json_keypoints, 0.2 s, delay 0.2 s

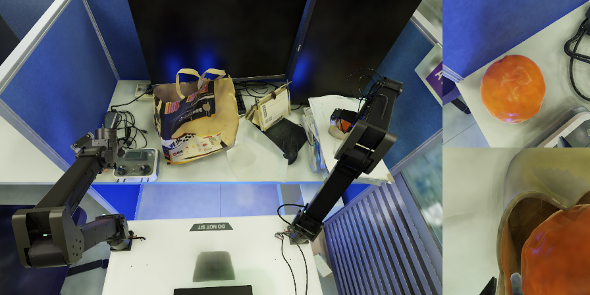R 315 -533 150, 1 -6 -100, 79 -61 5, 10. L 248 401 104, 38 55 -75, 81 -59 -2, 83. Camera -193 -13 838, 56 -3 -83, -3 -100 2
{"right": {"points": [313.6, -526.0, 269.9, 302.9, -524.1, 149.5, 327.0, -542.7, 150.9]}, "left": {"points": [202.2, 335.8, 193.2, 289.1, 371.2, 102.5, 206.2, 431.6, 104.7]}}

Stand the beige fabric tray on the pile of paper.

{"right": {"points": [317.8, -527.9, 263.0, 293.3, -514.6, 143.8, 331.8, -543.9, 142.5]}, "left": {"points": [202.1, 335.7, 193.2, 289.1, 371.1, 102.5, 206.1, 431.5, 104.6]}}
